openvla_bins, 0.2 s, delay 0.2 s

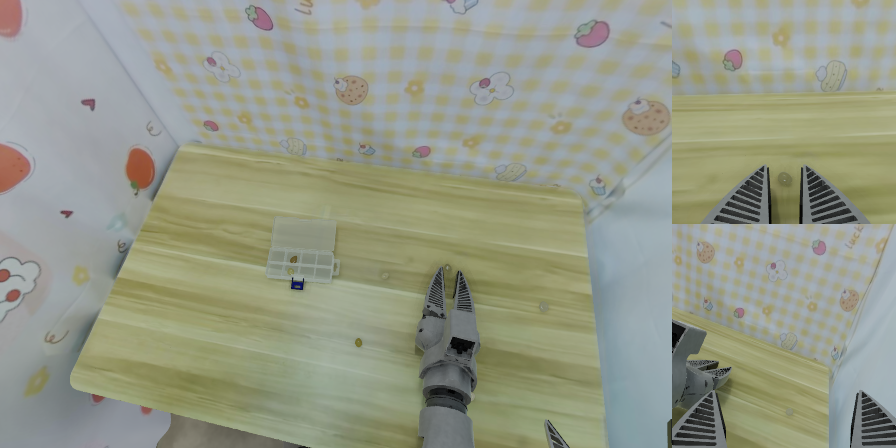R 330 249 417, 8 -72 69, 94 -18 -30, 118. L 225 104 685, 26 -64 73, 97 20 -16, 28. Camera 707, -7 -42 -91

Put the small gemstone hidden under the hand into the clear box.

128 128 128 128 128 128 251 128 128 132 128 128 128 51
